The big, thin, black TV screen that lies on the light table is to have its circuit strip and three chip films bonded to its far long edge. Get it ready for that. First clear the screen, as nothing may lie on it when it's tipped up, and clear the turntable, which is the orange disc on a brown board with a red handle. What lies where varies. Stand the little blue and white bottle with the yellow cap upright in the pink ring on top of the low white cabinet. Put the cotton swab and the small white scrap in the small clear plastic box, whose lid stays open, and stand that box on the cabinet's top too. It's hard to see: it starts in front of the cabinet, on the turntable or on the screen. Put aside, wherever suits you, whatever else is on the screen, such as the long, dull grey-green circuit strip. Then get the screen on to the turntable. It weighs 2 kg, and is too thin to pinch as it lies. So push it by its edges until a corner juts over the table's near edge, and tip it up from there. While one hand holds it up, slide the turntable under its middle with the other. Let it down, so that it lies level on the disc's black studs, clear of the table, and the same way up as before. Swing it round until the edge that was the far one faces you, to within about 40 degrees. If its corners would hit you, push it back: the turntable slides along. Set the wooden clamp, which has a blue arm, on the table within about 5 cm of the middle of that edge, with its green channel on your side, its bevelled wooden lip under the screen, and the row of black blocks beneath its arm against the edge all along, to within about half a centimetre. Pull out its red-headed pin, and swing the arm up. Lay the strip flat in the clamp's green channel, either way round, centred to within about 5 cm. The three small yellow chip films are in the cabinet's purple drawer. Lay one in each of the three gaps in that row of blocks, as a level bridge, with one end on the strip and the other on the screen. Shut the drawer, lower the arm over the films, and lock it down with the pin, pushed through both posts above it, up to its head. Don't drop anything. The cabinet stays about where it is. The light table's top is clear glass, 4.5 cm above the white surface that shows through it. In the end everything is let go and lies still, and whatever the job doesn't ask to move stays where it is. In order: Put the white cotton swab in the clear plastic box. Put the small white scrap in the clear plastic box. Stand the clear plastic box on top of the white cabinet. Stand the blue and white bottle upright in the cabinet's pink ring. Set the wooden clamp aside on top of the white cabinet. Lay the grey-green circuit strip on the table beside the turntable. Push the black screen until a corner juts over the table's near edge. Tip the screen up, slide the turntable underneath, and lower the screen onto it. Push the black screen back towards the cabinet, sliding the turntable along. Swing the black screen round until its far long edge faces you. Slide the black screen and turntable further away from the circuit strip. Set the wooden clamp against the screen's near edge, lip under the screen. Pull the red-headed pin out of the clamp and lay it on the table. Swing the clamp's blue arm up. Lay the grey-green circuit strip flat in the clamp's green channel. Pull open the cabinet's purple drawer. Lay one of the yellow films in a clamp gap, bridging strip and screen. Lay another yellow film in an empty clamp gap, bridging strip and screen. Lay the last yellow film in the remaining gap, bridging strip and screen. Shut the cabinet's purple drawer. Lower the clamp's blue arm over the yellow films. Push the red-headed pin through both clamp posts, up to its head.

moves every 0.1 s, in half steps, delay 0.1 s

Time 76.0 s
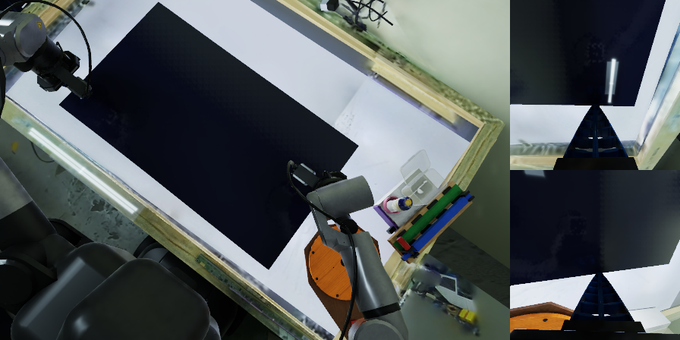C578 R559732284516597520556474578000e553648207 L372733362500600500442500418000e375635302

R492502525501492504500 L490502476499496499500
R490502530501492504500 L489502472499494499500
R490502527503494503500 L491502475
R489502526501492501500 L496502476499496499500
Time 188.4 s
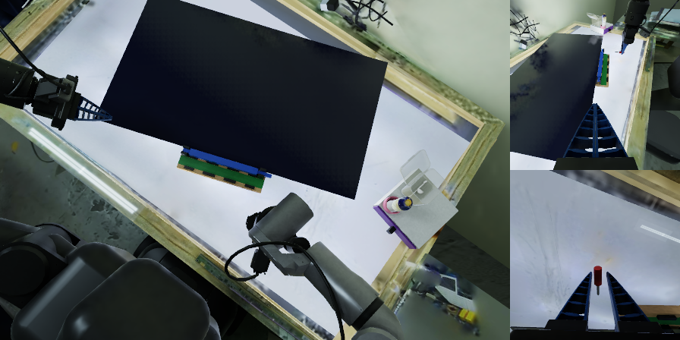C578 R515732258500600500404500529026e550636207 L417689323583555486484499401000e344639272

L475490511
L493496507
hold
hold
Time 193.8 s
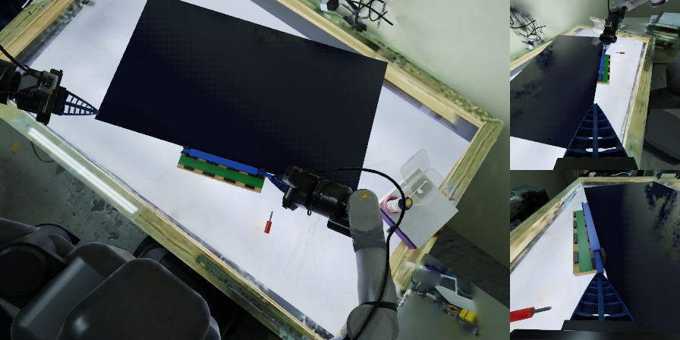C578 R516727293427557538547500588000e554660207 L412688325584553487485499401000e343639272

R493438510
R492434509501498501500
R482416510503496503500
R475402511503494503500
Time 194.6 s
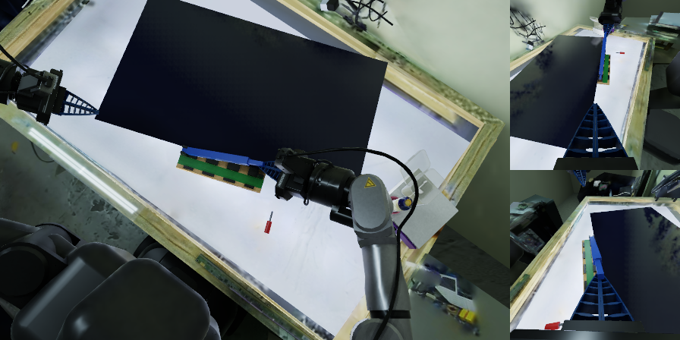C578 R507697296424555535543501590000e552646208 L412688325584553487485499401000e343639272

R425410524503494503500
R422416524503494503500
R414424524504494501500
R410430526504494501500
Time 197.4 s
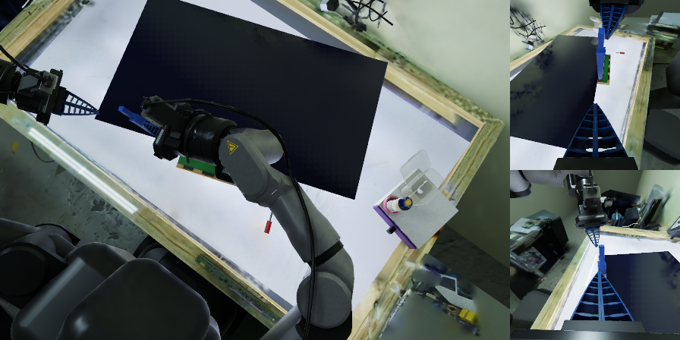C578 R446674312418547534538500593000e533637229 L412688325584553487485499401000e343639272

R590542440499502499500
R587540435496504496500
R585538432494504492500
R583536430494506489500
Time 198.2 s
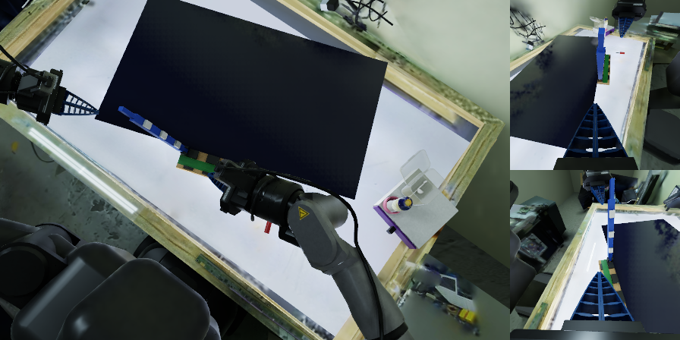C578 R480689285426557536544500590000e554637198 L412688325584553487485499401000e343639272

R580534425493506487500
R577534425494506489500
R576534426494508489500
R570536420493508490500
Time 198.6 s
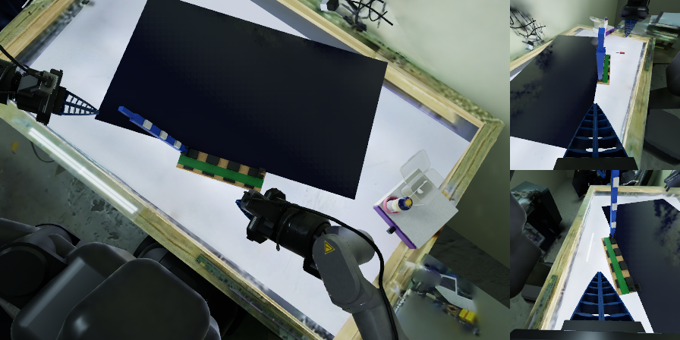C578 R497696270433565537548500588000e556636181 L412688325584553487485499401000e343639272

R562534418494508492500
R549536411496508493500
R541536408494506494500
R529538402494506497540
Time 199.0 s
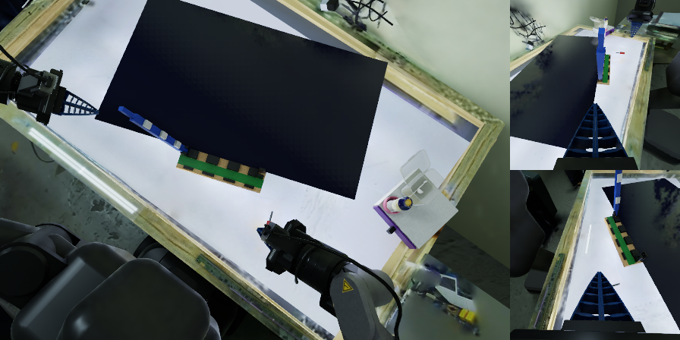C578 R508703253439570538553499585000e554637163 L412688325584553487485499401000e343639272

R521538399497506497540
R512538394497506497535
R508538392496506499516
R507538391496506499505
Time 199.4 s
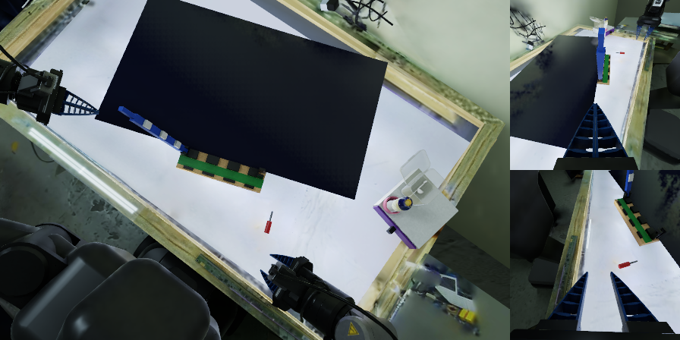C578 R513710233443572539555499583042e546637144 L412688325584553487485499401000e343639272

R505538392497508500500
R504534400497508500500
R504532405497506500500e433474454
R502524429e452468475
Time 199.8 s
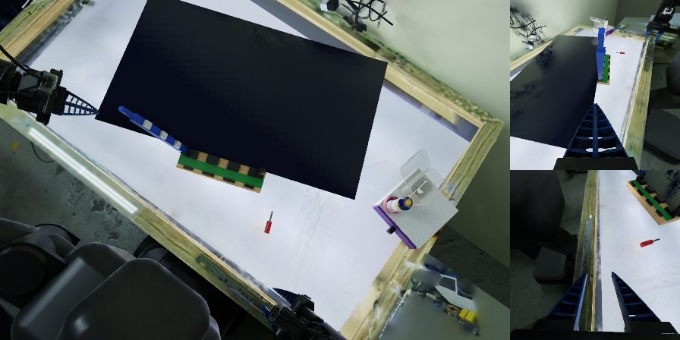C578 R514717212445574540558499582045e533637129 L412688325584553487485499401000e343639272

R504520445496506501500
R503510472
R500504492
hold
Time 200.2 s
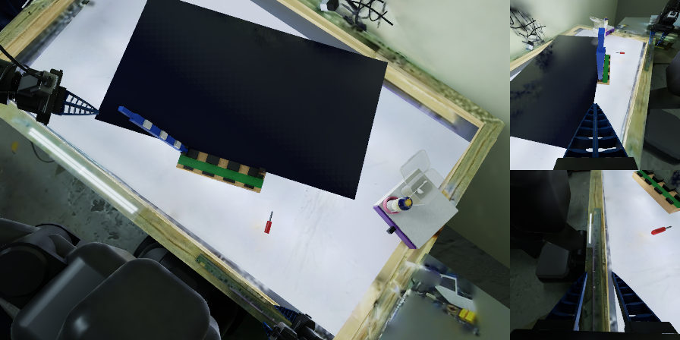C578 R515720203446574540560500580045e527633125 L412688325584553487485499401000e343639272

hold
R499514499
R496526499
R494538497499498501500
R493542499e533490530
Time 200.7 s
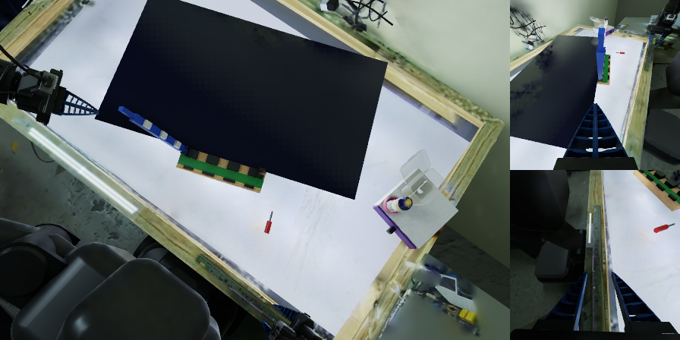C578 R515724204446574540560499580045e529633127 L412688325584553487485499401000e343639272

R494536497e528486531
R496530493
R499520496
R499514499
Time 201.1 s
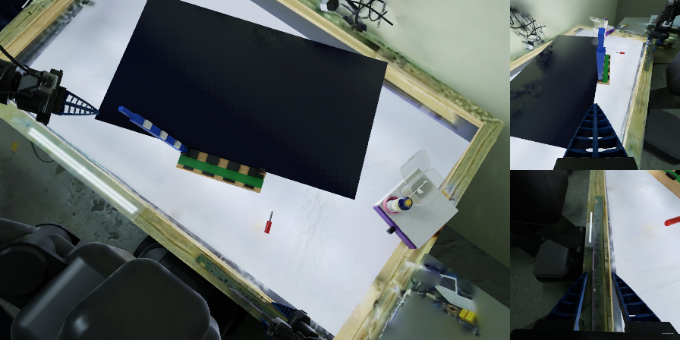C578 R514731203446574540559500581045e534632131 L412688325584553487485499401000e343639272

R500508500e509492511
Re506490511
R500504497
R500502497
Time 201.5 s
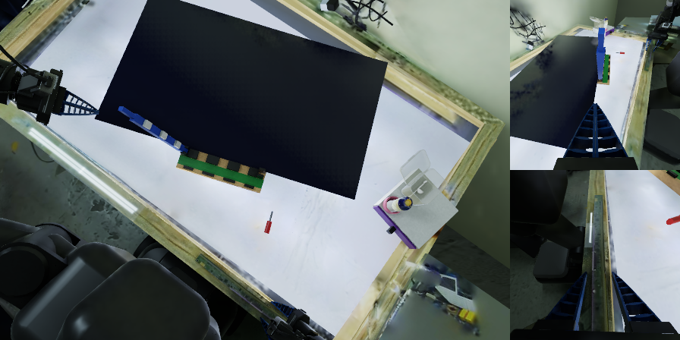C578 R514732204445574540559500581045e535632133 L412688325584553487485499401000e343639272

R500502497
R500504497
R500504497
R500502497
R500502497
R500504497
R500504497
R500502497
R500502497
R500502497499500499460
R500500497499500499460
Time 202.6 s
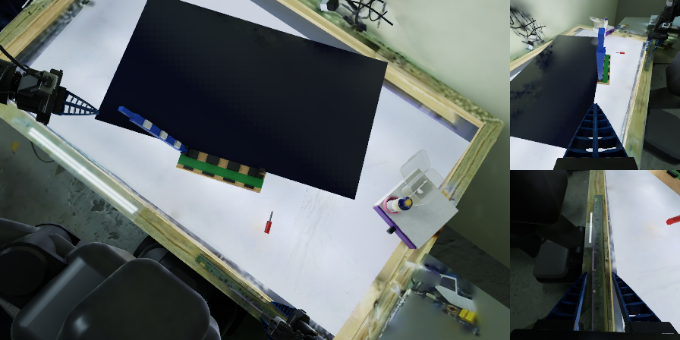C578 R514732204446574540559500581038e535631133 L412688325584553487485499401000e343639272

R500500497500500500468
R500500497500500500478
R500502497500500500478
R500502497500500500478
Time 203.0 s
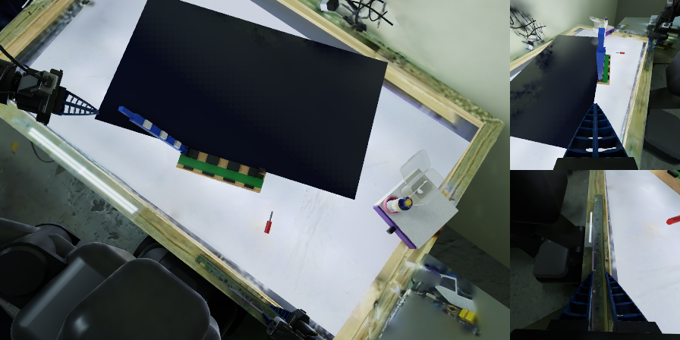C578 R514732204446574540559500581023e535631133 L412688325584553487485499401000e343639272

hold
hold
R500476497
R500450497
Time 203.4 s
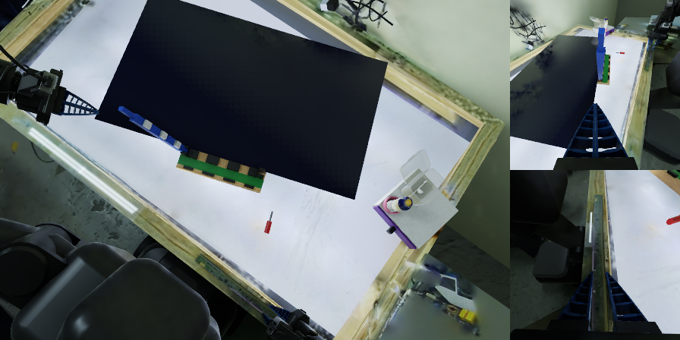C578 R514731203446574540559500581023e535631133 L412688325584553487485499401000e343639272

R500440531
R497442559
R491460589
R489480608
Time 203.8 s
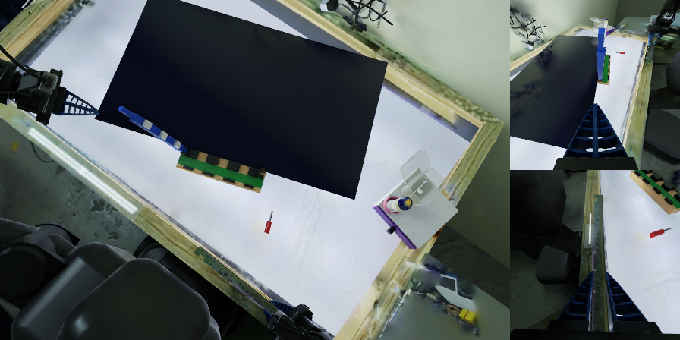C578 R514721211446574540561501580023e534630133 L412688325584553487485499401000e343639272

R485486615503494500490
R488486615
R482488615501494499490
R475490613501492499490
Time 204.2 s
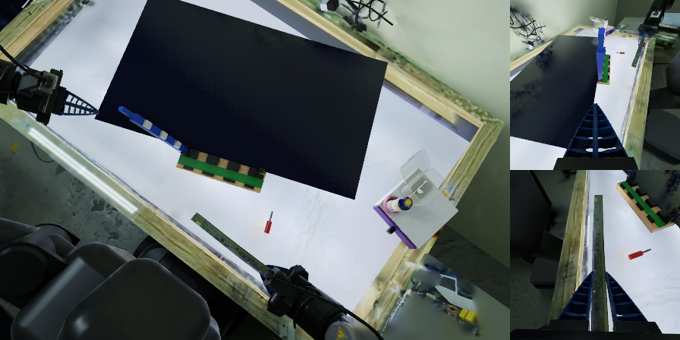C578 R511719233445574538560502580023e548637147 L412688325584553487485499401000e343639272

R462490609501488501490
R457492603499486501490
R448496601496484501490
R441498599494482503490
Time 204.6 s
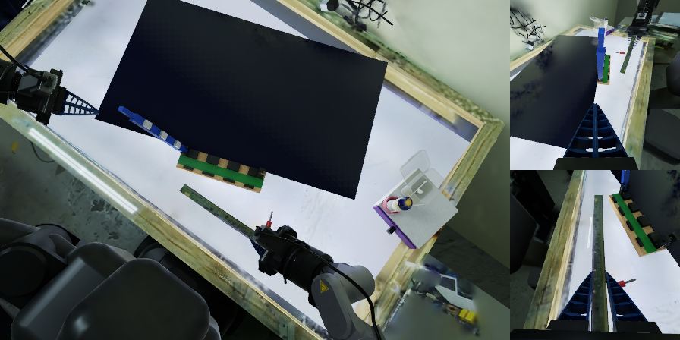C578 R504718255442575533554505584023e558646170 L412688325584553487485499401000e343639272

R433500594494478503490
R433504591493478504490
R430504591493478504490
R430504591493478504490
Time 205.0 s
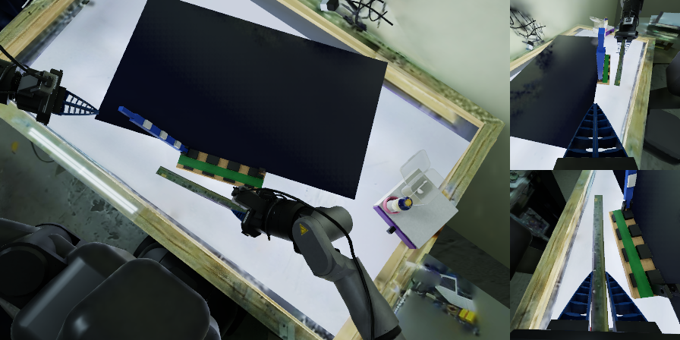C578 R491719274436574520541510591023e556653199 L412688325584553487485499401000e343639272

R442506587493482504490
R455508585494486503490
R481510568496492501490
R499510550
